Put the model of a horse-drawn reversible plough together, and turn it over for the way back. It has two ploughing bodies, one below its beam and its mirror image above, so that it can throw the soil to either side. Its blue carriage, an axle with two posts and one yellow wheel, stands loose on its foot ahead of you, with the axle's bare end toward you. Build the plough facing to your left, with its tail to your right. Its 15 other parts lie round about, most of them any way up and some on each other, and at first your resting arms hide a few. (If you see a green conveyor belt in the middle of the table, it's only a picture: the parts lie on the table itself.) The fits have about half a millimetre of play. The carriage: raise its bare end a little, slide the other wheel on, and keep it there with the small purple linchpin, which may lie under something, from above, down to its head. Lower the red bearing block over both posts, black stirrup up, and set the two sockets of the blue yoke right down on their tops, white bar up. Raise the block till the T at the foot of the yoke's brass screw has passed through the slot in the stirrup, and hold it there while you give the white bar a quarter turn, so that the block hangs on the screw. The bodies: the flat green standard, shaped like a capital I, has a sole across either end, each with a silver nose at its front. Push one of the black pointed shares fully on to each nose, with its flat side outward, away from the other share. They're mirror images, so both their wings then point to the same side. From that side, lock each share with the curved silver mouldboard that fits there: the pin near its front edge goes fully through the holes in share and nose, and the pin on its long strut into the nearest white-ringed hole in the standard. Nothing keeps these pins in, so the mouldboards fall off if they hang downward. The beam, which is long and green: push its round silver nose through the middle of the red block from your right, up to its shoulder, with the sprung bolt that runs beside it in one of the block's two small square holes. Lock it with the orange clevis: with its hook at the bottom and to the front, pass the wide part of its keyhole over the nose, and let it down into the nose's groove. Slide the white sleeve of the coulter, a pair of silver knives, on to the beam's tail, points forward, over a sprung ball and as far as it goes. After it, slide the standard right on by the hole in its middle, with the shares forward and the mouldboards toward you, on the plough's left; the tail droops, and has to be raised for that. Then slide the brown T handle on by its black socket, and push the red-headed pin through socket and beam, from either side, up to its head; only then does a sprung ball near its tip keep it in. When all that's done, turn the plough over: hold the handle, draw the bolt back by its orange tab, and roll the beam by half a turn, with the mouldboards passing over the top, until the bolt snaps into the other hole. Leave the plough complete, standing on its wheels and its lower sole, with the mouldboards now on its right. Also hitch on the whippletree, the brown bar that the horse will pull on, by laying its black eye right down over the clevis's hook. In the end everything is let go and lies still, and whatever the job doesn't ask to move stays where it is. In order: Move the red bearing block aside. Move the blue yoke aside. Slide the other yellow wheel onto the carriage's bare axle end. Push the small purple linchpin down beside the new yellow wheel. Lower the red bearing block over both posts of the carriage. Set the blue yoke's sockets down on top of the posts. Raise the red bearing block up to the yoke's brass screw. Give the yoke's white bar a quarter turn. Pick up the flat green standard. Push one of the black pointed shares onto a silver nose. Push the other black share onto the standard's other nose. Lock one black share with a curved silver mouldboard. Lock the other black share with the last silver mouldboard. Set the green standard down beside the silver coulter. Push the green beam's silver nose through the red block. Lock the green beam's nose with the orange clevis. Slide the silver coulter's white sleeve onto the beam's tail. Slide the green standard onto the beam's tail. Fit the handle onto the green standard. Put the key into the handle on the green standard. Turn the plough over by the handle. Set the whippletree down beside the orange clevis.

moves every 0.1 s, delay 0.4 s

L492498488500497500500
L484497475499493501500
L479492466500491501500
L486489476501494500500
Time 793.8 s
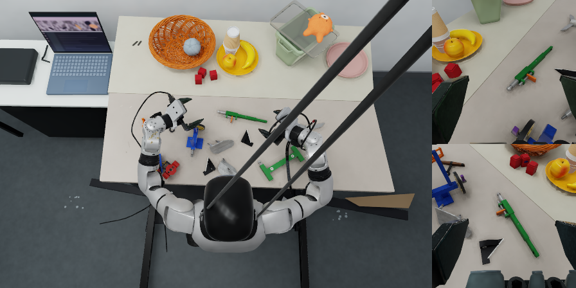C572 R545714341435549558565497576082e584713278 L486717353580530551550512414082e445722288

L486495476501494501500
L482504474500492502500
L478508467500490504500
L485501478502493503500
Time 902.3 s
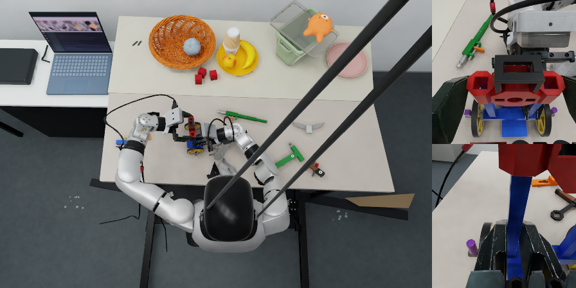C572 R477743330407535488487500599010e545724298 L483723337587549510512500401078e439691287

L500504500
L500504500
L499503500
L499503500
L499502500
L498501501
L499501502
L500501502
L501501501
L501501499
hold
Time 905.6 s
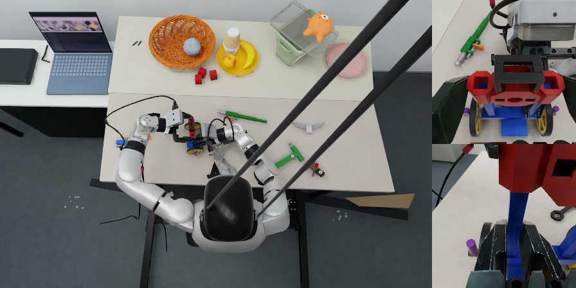C572 R477743330407535488487500599010e545724298 L483725337586549510512500401078e439692288

L499506500
L499503500
hold
hold
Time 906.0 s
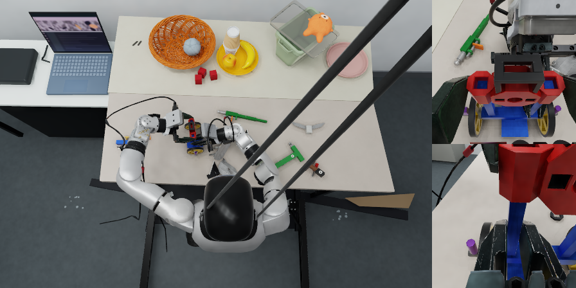C572 R477743330407535488487500599010e545724298 L483727337587549510512500401078e439693288

hold
hold
hold
R500500500500500500516
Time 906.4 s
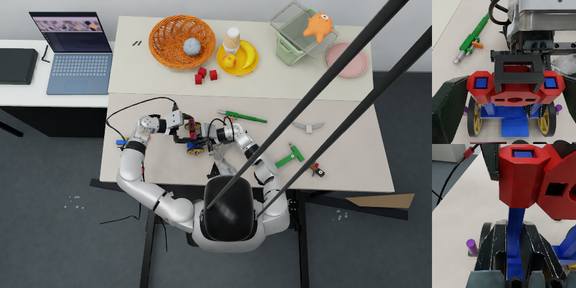C572 R477743330407535488487500599010e545724298 L483728337587548510511500401078e439693288

R500500500500500500516
R500500500500501500513
hold
L501498500
R502503502
R501502502
R503501501 L501498500
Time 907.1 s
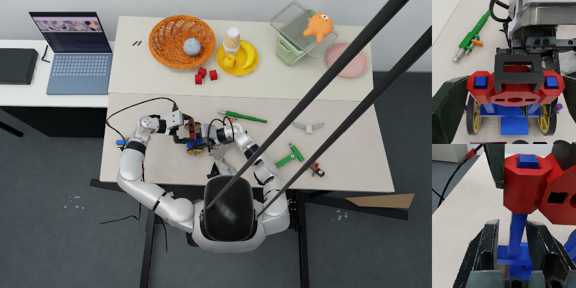C572 R476743330407534487486499599024e545724298 L483728337587549510512499401078e439693288

R505499501
R515494501
R523490502
R528487503
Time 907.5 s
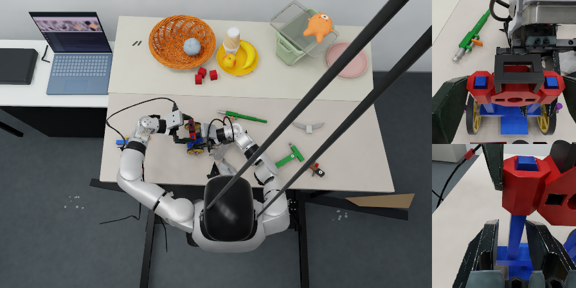C572 R476743330407535488487499599025e546724297 L483729337587549510512499401078e439693288

R527485502
R517488501
R507492500
R500495500
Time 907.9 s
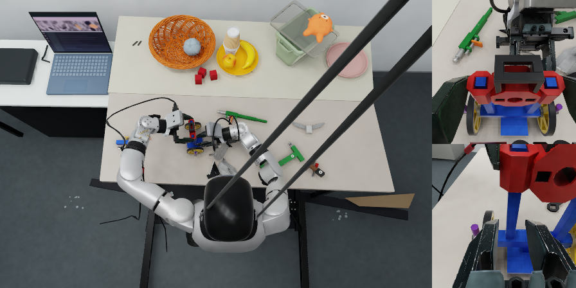C572 R483742331408536489488500599025e550724297 L483728337587549510512499401078e439693288

R500496500
R500497500
R500498501
hold
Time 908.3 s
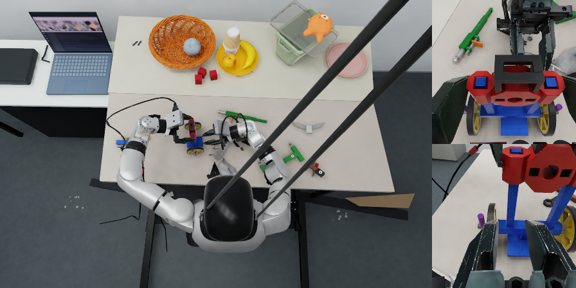C572 R488740332407536488487500599025e554723297 L483728337587549510512499401078e439693288

hold
hold
hold
L500505500
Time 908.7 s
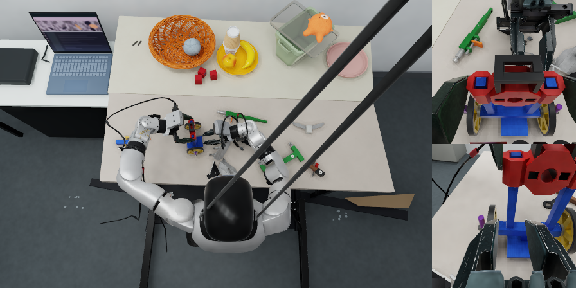C572 R488739332407535488487500599025e554723297 L483728337587549510512499401078e439693288

L500510500
L500515500
L499518500
L499519500
L498521500
L498520500
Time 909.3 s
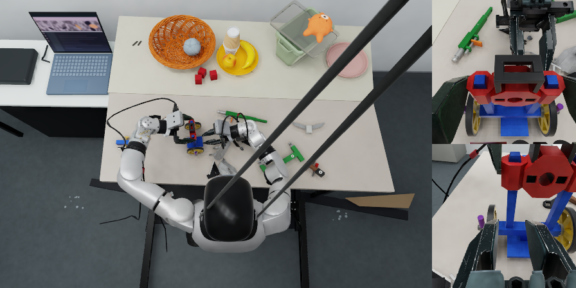C572 R488739332407535488487500599025e554723297 L483729337587549510512499401078e439694288

L498517500
L498514500
L499510500
L498510500
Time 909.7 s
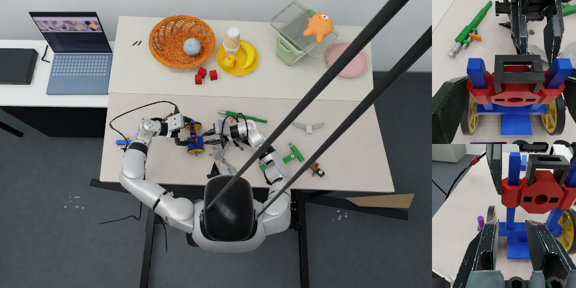C572 R488739332407535488487500599025e554723297 L483734337587548510512500401078e440697290

L498510500
L498512499
L498512499
L498510499
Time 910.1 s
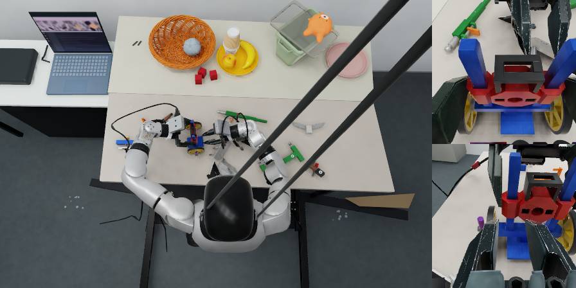C572 R488739332407535488487500599025e554723297 L483739338587548510511500401078e440699291

L498507499
L498505499
L498505499
L498505499
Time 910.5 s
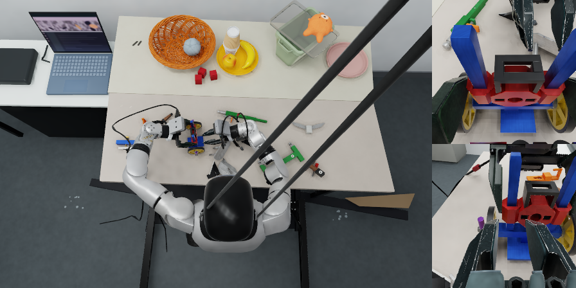C572 R488739332407535488487500599025e554723297 L483741338587548510512500401078e441701291

L499504499
L499503499
hold
hold
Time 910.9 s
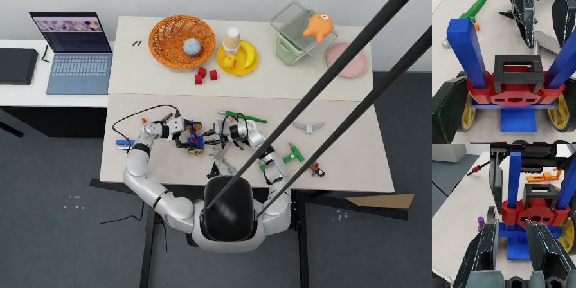C572 R488739332407535488487500599025e554723297 L483742338587548510511500401078e441701291

hold
hold
L500500500500500500514
hold
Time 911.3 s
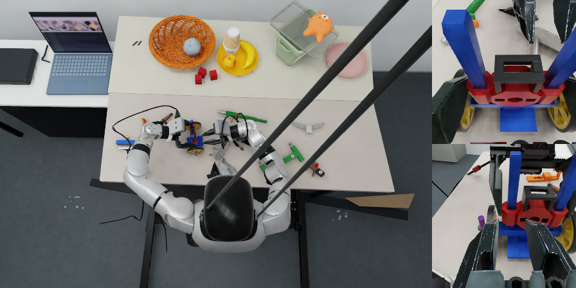C572 R488739332407535488487500599025e554723297 L483743338587549510512500401078e441701291

hold
hold
hold
hold
L500498500
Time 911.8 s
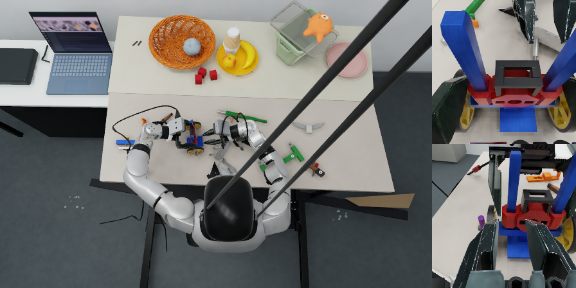C572 R488739332407535488487500599025e554723297 L483743338587549510512500401080e441701291

L500496500
L500488499
L500480499
L500476499
L501476499
L502485499
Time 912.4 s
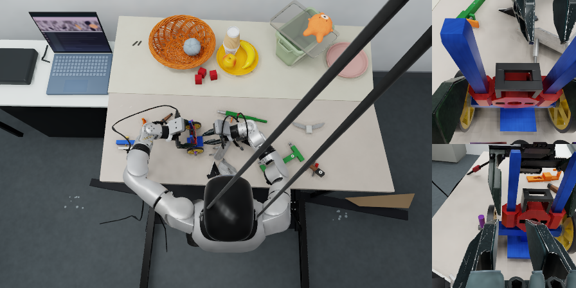C572 R488739332407535488487500599025e554723297 L483742338587549510512500401081e441701291

L502492499
L502497499
L501497500
L501497500
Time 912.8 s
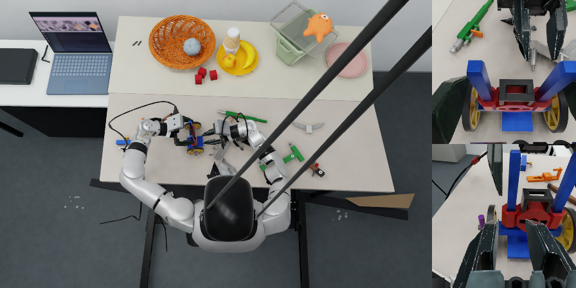C572 R488739332407535488487500599025e554723297 L482735338586549511512500401081e440697290

L501497501
L501497501
L501498501
hold
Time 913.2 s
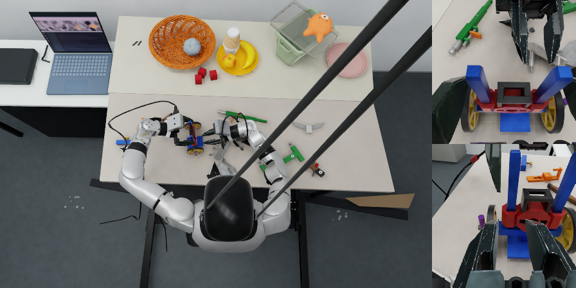C572 R488739332407535488487500599025e554723297 L482734337586549510512499401081e439696289

hold
hold
R497496507501500490540 L484505498509508509500
R495493514501500480540 L469510497517515518500
R495495519501501472540 L456515496523521525500
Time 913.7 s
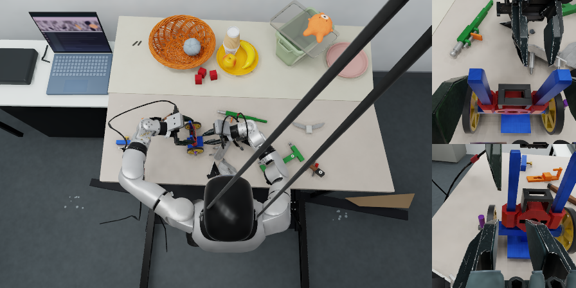C572 R488739332407535488487500599025e554723297 L483733338587549511512500401081e439696289

R498500520500503470525 L453518495524522527500
R500505512499503480512 L452519494524522528500
R504508506498503489500 L452518494524522528500
R505508502498502496500 L452518493524523528500
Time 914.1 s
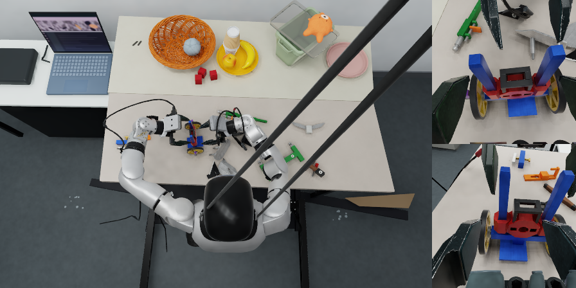C572 R486735335412547489486498599063e552718301 L477735337582557508501513401081e439696289

R503505501 L451518493523523528500
R502503501 L451517493523522528500
R502503500 L451517493523522529500
R502502500 L450518490521522529500
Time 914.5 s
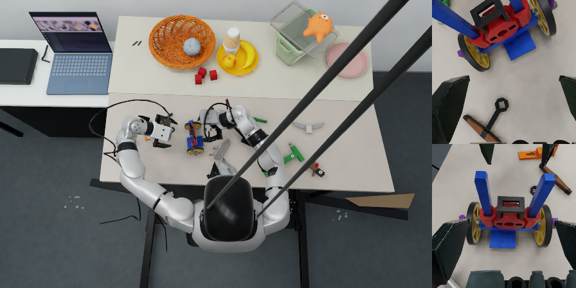C572 R485735339423563490487500599081e546709305 L461740336562578509468535412081e440697290

L448520484518521530500
L442521485522523533500
L449520493525528535500
L455517498524528532500
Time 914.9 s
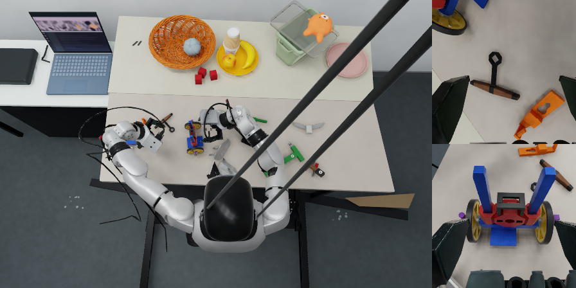C572 R486735339424564490488501599081e546709305 L446744337539589524436545437081e441698290

L457514499523526529500
L457513499523525529500
L456513497523524529500
L472508499516517519500
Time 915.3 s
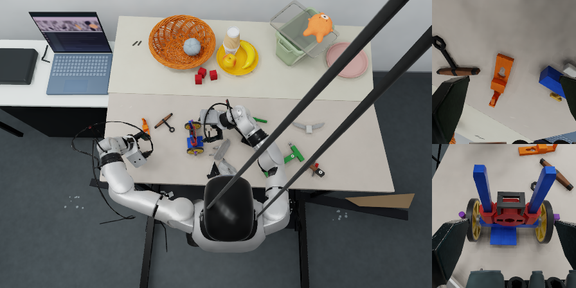C572 R486735339424565490488500599081e546709305 L429749332517591538414533461081e434692280

L487502500508509510500
L493500498501502504500
L495504494498501502500
L495504494498500502500
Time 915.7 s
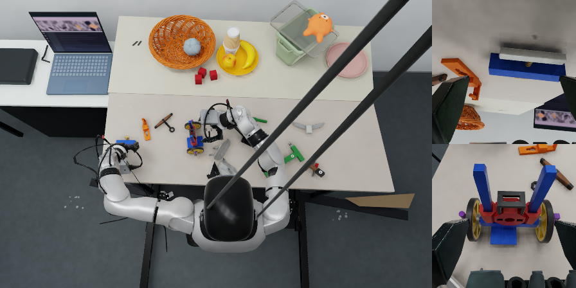C572 R486735339424565490488501599081e547709305 L413755332502579561400506496081e431693271

L495504494498500502500
L496503495
L497503496
L498501497
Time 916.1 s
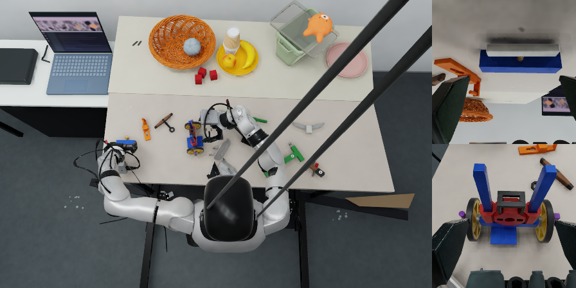C572 R486736339424565490488501599081e547709305 L412754333502576565400501501081e431694271

L498501498
hold
hold
hold
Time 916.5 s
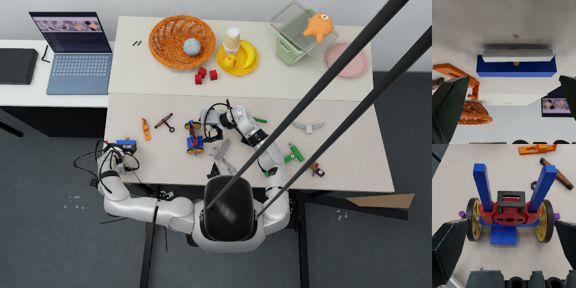C572 R486736339424565490488501599081e547709305 L411755332501576564400500502081e431694271

hold
L501501502
L500502504
L500502503
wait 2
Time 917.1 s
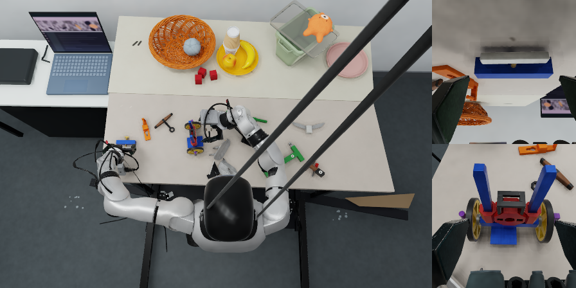C572 R486736339424565490488501599081e547709305 L411755332501577564400500501081e431694271

hold
L500501500500499500500
L500501501
L501503502
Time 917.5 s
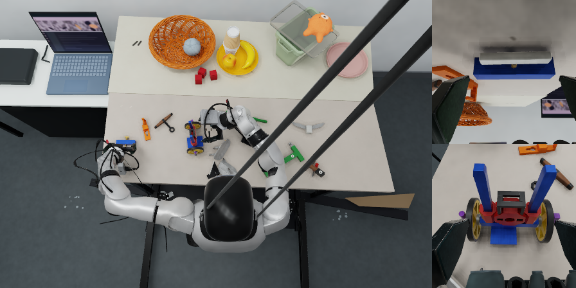C572 R486736339424565490488501599081e547709305 L411755332501577564400499502081e431695271

L501503503
L500503504
L499503504
L499504505
L499505506
L499504506
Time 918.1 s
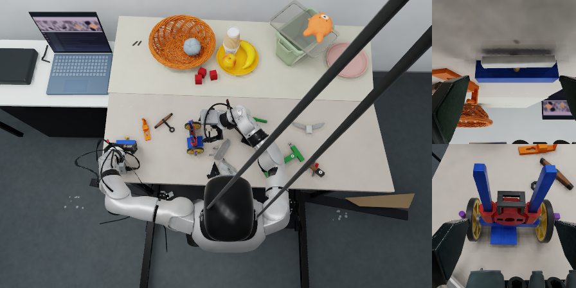C572 R486736339424565490488501599081e547709305 L411756333501577564400500502081e431695272

L499504505
L499505505
L499505505
L499502504501499500460
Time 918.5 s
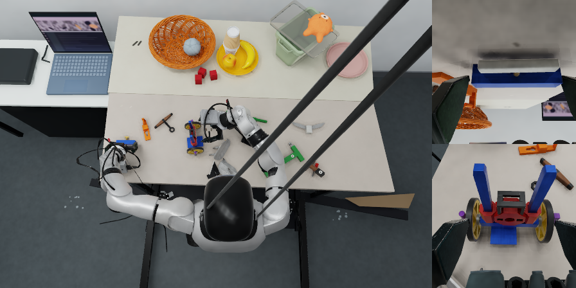C572 R486736339424565490488501599081e547709305 L411758335500577564400499501081e432697274

L498500502501499500460
L499499501500499500460
L499499501500499500460
L500499500500499500460
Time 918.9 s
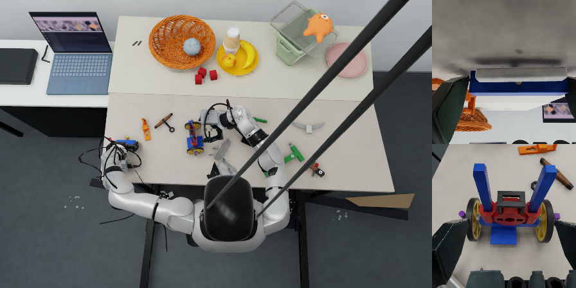C572 R486736339424565490488501599081e547709305 L411760336500577564400499501078e432699276

L500499501
hold
hold
hold
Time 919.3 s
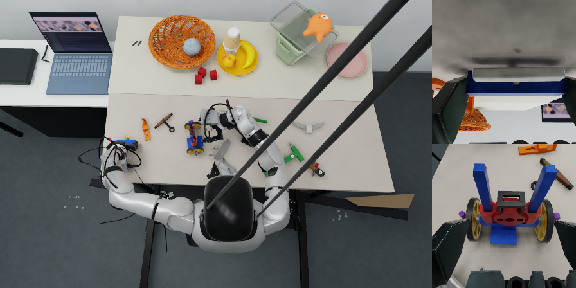C572 R486736339424565490488501599081e547709305 L411760336500577564400499501076e432699276

R497502500500500499460
R495503500500500498460
R494504500500500497468
R493504500501501496487
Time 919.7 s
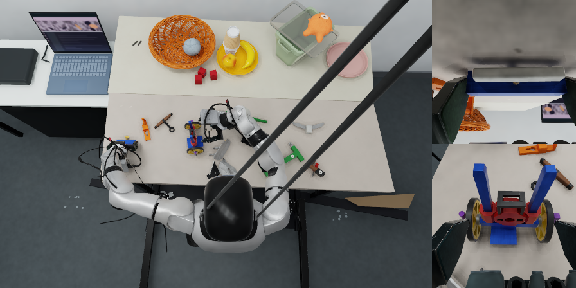C572 R486736339424565490488501599081e546709305 L411760336500577564400500501076e432699276

R493504500502501496500
R493504500502500496500
R495501500
R497500501
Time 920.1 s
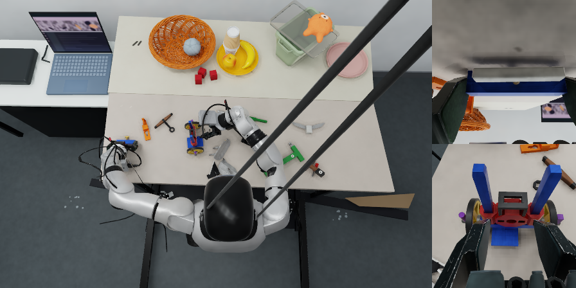C572 R485737338426566490488502599038e545709305 L411760336500577564400500500076e432699276

hold
hold
R498498500
R498498500
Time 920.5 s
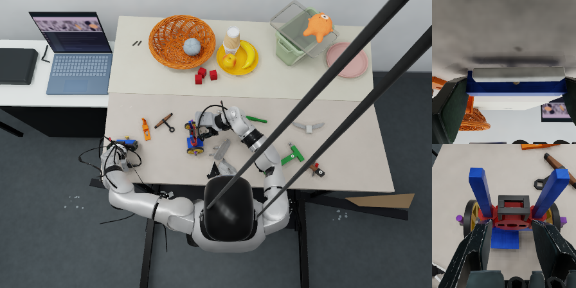C572 R483738338428569490488501599036e544709305 L411760336500577564400500500076e432699276

hold
hold
hold
hold
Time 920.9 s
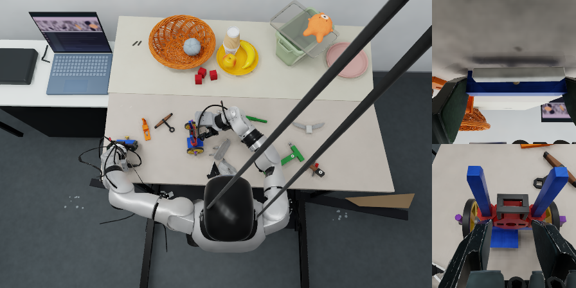C572 R483738338428569491488501599036e543709305 L411760336500577564400500500076e432699276

hold
R499500500
R498501500
R497502500
R497503501
R497504501
R497504501
R497505501
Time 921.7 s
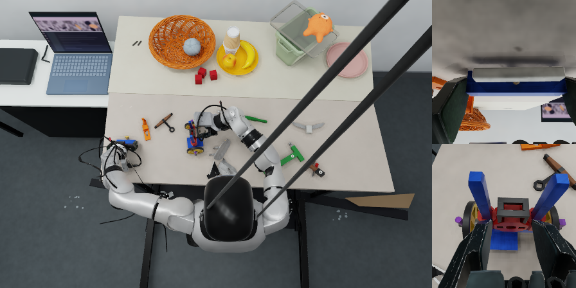C572 R482738338428569491488500599036e543709305 L411760336500577564400500500076e432699276

R496505500
R496505500
R498503500500501500464
R500502501500501500464
